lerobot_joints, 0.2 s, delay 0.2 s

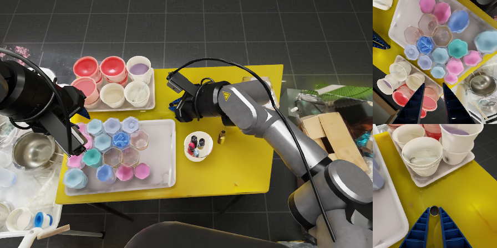R joints -74 -25 58 -56 86 -47 48, 509 114 20, 18 68 -71, 97 -26 0, 17. L joints -80 104 -63 -118 -71 -71 3, 350 302 164, 20 -17 -97, -74 62 -26, 31. Camera 137 0 716, 42 8 -91, 19 -98 0
{"right_j1.pos": -74.1, "right_j2.pos": -24.8, "right_j3.pos": 58.2, "right_j4.pos": -56.3, "right_j5.pos": 86.3, "right_j6.pos": -47.3, "right_j7.pos": 48.3, "right_grip.pos": 16, "left_j1.pos": -79.6, "left_j2.pos": 103.9, "left_j3.pos": -63.3, "left_j4.pos": -118.4, "left_j5.pos": -71.4, "left_j6.pos": -71.1, "left_j7.pos": 3.4, "left_grip.pos": 31}

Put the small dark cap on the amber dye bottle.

{"right_j1.pos": -73.5, "right_j2.pos": -32.5, "right_j3.pos": 54.4, "right_j4.pos": -66.6, "right_j5.pos": 82.2, "right_j6.pos": -49.0, "right_j7.pos": 58.6, "right_grip.pos": 11, "left_j1.pos": -79.6, "left_j2.pos": 103.9, "left_j3.pos": -63.3, "left_j4.pos": -118.4, "left_j5.pos": -71.4, "left_j6.pos": -71.1, "left_j7.pos": 3.4, "left_grip.pos": 31}
